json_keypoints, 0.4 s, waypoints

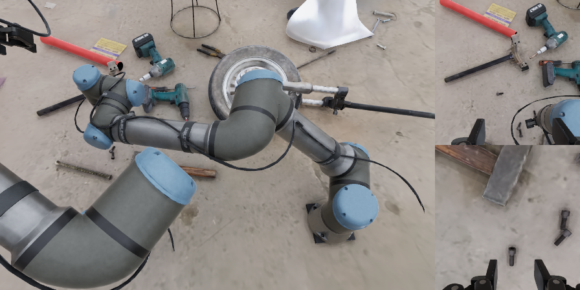R 394 360 101, 0 0 -100, -22 98 0, 42. L 380 471 523, 48 0 -88, 0 -100 0, 70. Camera -162 19 952, 47 -2 -88, -8 -100 -2
{"right": {"points": [394.4, 359.7, 220.6, 400.6, 329.8, 100.5, 387.1, 389.9, 100.7]}, "left": {"points": [322.5, 471.1, 628.5, 379.8, 425.9, 523.3, 379.9, 515.4, 523.0]}}

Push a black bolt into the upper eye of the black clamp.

{"right": {"points": [400.6, 360.4, 188.6, 405.1, 336.6, 68.4, 395.1, 385.1, 68.7]}, "left": {"points": [322.7, 471.9, 629.0, 380.0, 426.6, 523.8, 380.0, 516.6, 523.5]}}
